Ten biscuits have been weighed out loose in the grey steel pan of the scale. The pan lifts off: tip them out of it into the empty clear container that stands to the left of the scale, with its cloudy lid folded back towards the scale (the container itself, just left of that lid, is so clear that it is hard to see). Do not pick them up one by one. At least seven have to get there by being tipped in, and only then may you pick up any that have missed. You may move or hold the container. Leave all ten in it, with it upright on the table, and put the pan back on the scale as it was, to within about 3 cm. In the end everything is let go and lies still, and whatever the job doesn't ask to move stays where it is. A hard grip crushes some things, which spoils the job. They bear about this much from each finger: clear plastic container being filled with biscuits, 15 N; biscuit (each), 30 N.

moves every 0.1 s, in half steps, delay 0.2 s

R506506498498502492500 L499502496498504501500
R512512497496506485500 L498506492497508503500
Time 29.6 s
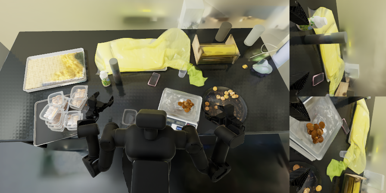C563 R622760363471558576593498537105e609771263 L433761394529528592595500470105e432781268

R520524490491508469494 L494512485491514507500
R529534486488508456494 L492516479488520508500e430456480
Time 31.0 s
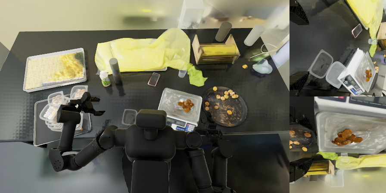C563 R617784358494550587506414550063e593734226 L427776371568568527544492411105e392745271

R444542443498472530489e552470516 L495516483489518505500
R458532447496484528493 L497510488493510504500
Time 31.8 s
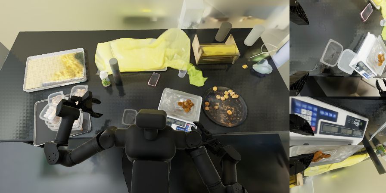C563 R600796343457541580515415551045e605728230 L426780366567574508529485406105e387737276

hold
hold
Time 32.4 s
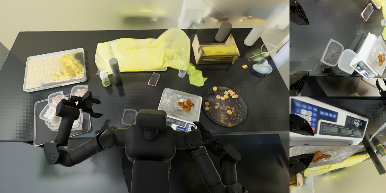C563 R600797344457541580515416552045e605728230 L426780366567574508529485406105e387737276

R478514539502500499485
R477516544500498500490
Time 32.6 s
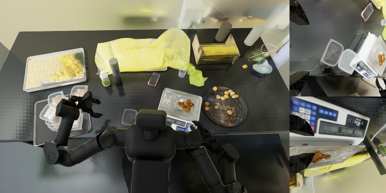C563 R599798346457541581515416551040e606730231 L426780366567574508529485406105e387737276

R477512542501498502488
R480508539502498501492
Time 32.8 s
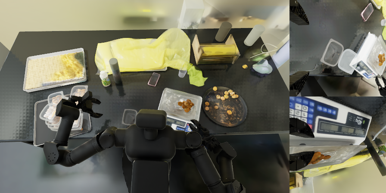C563 R597800350458542580515416552032e607733232 L426780366567574508529485406105e387737276

R482508532502500499490
R485506527502500499493
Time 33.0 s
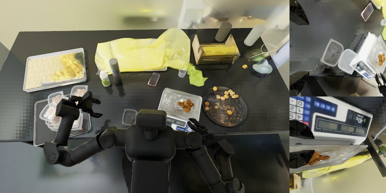C563 R595801354457541580515416552025e609736234 L426780366567574508529485406105e387737276

R487502520502498499494
R492502515
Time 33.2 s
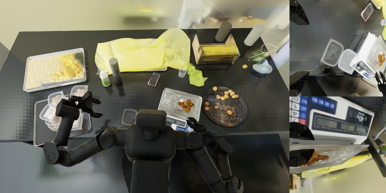C563 R594802357457541580515416551020e609738235 L426780366567574508529485406105e387737276

R496500509500500500483
R497500505500500500484
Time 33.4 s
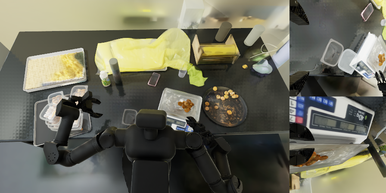C563 R593803359457541580515415551017e610739236 L426780366567574508529485406105e387737276

R497498503502500499491
R497496505
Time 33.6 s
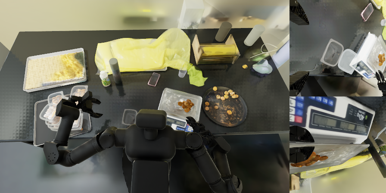C563 R592803359457542580515416552006e610739236 L426780366567574508529485406105e387737276

R499486504
R499476502
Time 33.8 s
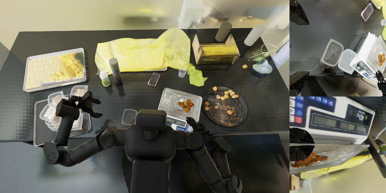C563 R592803359457541580515416552003e610739236 L426780366567574508529485406105e387737276

R500460500
R499448502
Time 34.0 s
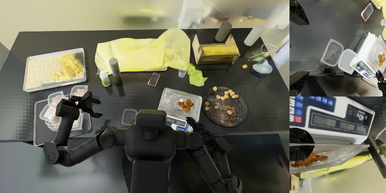C563 R592803359457542580514416552003e610739236 L426780366567574508529485406105e387737276

R499452502
R499462502
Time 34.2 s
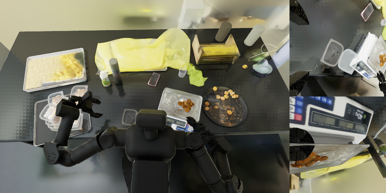C563 R592799359457542580514416552003e609737235 L426780366567574508529485406105e387737276

R501476502
R499484502
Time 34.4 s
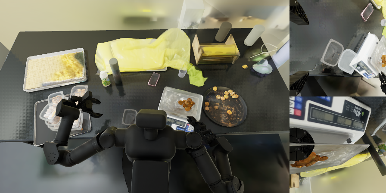C563 R592796359457542580514416552003e609735234 L426780366567574508529485406105e387737276

R499488502
R497488505
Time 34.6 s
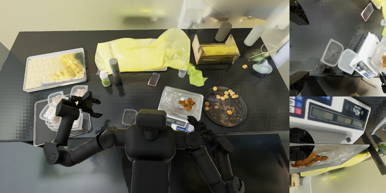C563 R592795359457542580514416552003e609735234 L426780366567574508529485406105e387737276

R497490505
R497490505
R499490504
R499492502
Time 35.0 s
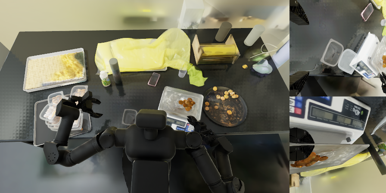C563 R592794359457542580514416552003e609735234 L426780366567574508529485406105e387737276

hold
hold
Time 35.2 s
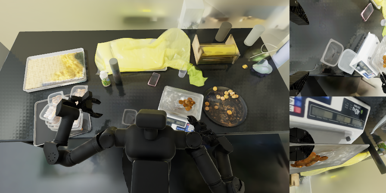C563 R592794359457541580514415551003e609735234 L426780366567574508529485406105e387737276

hold
hold
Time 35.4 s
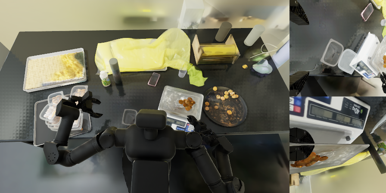C563 R592793359457541580514415551003e609735234 L426780366567574508529485406105e387737276

R493500504500498500498
R486500508500494500498
R465502516502488499498
R448502523501484498498
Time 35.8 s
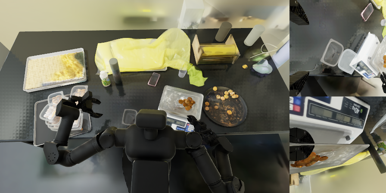C563 R591793359456541580514415551003e609735234 L426780366567574508529485406105e387737276

R430502532503480495498
R417500538505476495498
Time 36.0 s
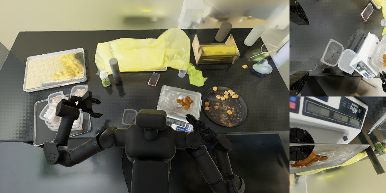C563 R588793361453541578511415551003e611736236 L426780366567574508529485406105e387737276

R404498542505472496498
R400498543505472496498
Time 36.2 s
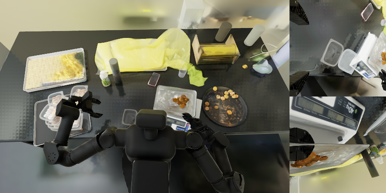C563 R580794365448541575506414551003e615739240 L426780366567574508529485406105e387737276

R394498544505470495498
R390496544505470495498
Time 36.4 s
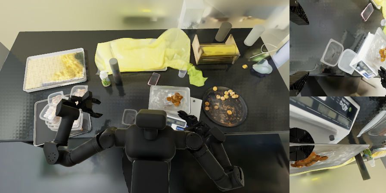C563 R571793369442540571500413549003e620743246 L426780366567574508529485406105e387737276

R389498542507472494498
R389504540508472492498
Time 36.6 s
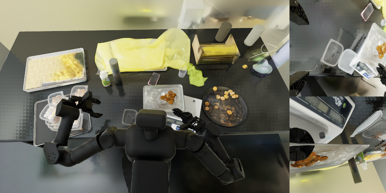C563 R560793374436541565493412548003e625746256 L426780366567574508529485406105e387737276

R393508534508472492498
R401512532508476492498
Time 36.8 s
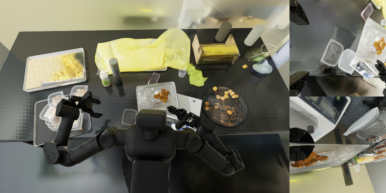C563 R549793378431541559486412545003e630750267 L426780366567574508529485406105e387737276

R425516528508482492498e483554571
R440516523509486493498
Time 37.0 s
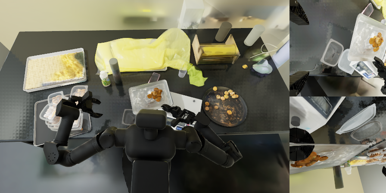C563 R538795382426541553479411541003e632754278 L426780366567574508529485406105e387737276

R467516516509492495498
R485516506505498496498
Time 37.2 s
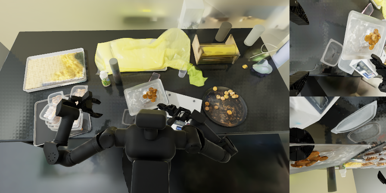C563 R531796384424542550474411537003e630759284 L426780366567574508529485406105e387737276

R497514503
R499510502502500499498
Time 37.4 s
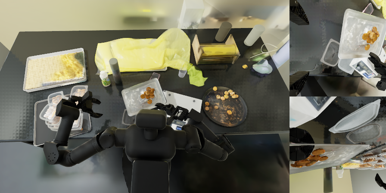C563 R528798385424542549472410533003e628762287 L426780366567574508529485406105e387737276

R501506502
R501504502
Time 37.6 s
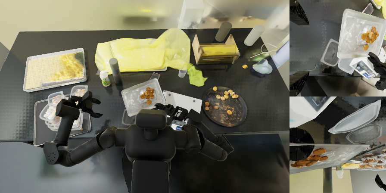C563 R527798385424542549472410533003e628762287 L426780366567574508529485406105e387737276

hold
hold
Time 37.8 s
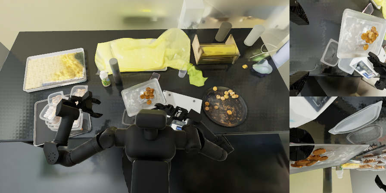C563 R527799385423541549472410532003e628762287 L426780366567574508529485406105e387737276

hold
hold
hold
